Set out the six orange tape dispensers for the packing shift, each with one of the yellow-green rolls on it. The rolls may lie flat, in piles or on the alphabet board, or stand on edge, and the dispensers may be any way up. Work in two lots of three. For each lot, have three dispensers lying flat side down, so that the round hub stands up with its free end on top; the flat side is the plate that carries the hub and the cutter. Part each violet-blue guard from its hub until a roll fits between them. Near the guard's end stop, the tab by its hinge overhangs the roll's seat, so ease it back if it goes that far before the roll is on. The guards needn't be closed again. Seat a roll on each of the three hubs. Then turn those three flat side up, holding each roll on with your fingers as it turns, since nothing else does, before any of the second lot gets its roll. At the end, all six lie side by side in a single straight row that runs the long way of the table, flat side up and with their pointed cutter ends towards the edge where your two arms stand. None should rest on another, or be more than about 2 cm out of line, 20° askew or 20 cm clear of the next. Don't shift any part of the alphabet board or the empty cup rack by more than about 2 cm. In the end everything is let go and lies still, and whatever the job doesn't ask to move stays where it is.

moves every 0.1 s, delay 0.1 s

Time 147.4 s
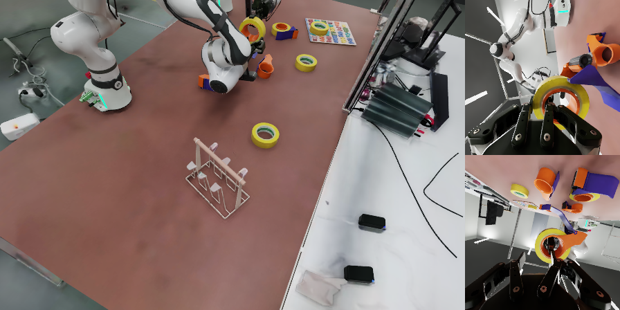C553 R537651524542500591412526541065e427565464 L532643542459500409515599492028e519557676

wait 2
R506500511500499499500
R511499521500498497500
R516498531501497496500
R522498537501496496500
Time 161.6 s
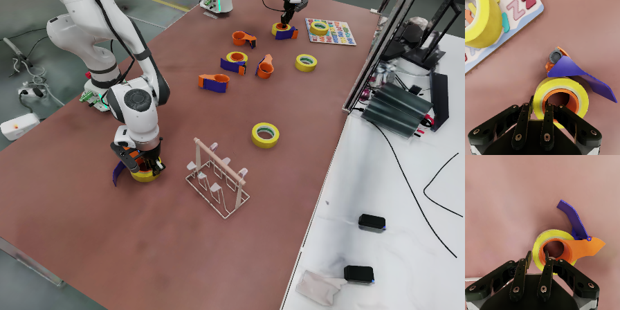C553 R441709384490599501429492570042e402557450 L602714673500600499439499421028e536556695

hold
hold
R499502502
R499502502
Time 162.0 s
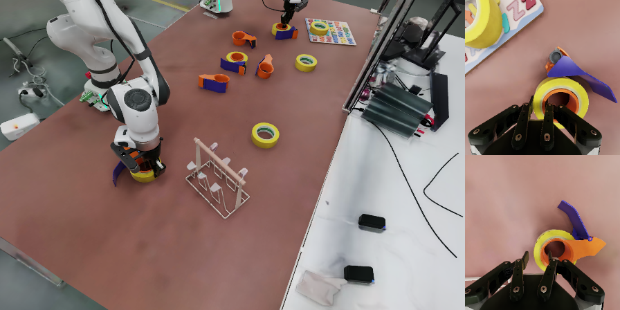C553 R441708384490599500429492570049e402557450 L602714673501600499439499421028e536556694

R499502502
R499502502
R499502502
R499502502
R500502502
R501501502
R502492501 L499493501
R502483501 L499486501
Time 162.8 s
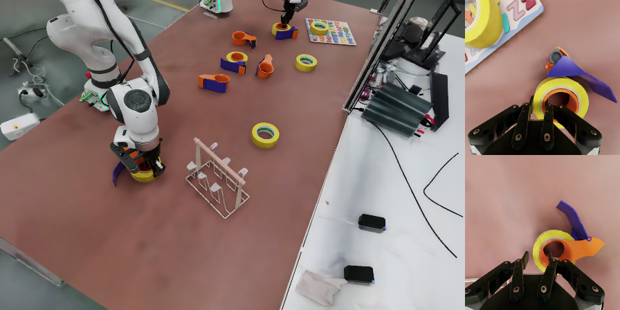C553 R441708384489599501429491570049e402557450 L602714673501600499439500421028e536556695

R502456501 L499467500
R501431502 L498447499
R503410509501500497500 L491436488496500502490
R505398517502499496500 L483431477493499504490
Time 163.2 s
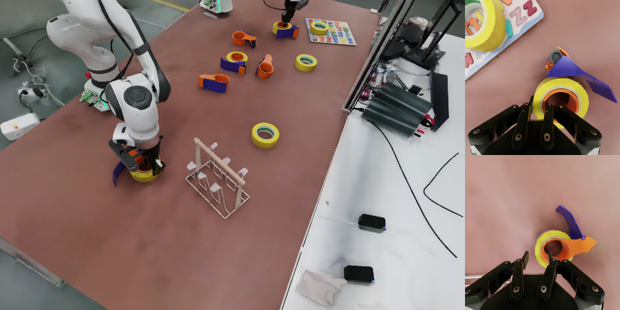C553 R441700382488599503429489570049e399555454 L603710673501600498438500422028e533554696

R515412540508496493500 L470440458487498507490
R523432560513494490500 L460453442482498509490
R535458580519492487500 L452464428478499512490
R541477591523490486500 L449471422476500513490
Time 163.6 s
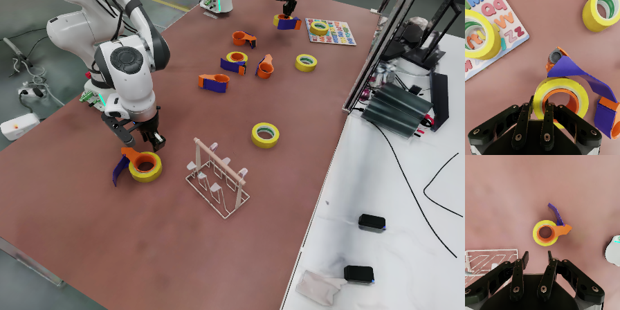C553 R447675392494599513427487567049e390549468 L597695660496599484440485421028e523549702

R543488596524490484500 L450472420476501513490
R542491598525490483500 L453470419475501513490
R540490598524491482505 L456466417474501513490
R539488597524491481505 L458464415473501513490
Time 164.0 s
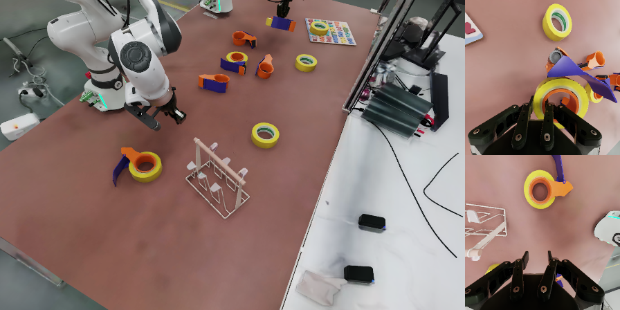C553 R462670420507592540418483554050e389548472 L582691636484590460444459428028e519548700

R538487597523492480507 L459465414473501514490
R538487596522493480500 L460466413473501514490
R538488596522494479500 L461469412473501514490
R538489596522494479500 L461471411474501514490
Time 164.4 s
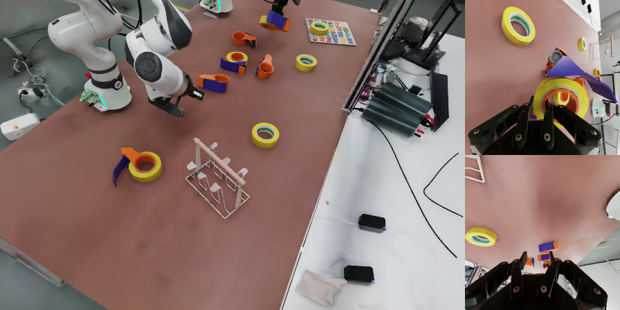C553 R477666450520575563410488543057e391548473 L569683612475574437451434442028e519549697

R537491595522495478500 L461472411474502515490
R538494593522496478500 L461472410473502515490
R538496592522497478506 L462471410472502515490
R539497591522497479506 L463471410472502514490
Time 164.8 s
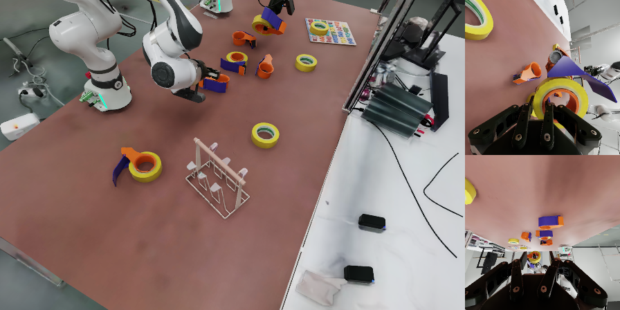C553 R492660479532550580407502536057e395549474 L556678587467551421462416462028e523552690

R539498590522498479507 L462470410472502514490
R540498589521499478500 L462469410472503515490
R538499583520500479500 L465470415474503514490
R538499576518501481500 L468471422475503513490
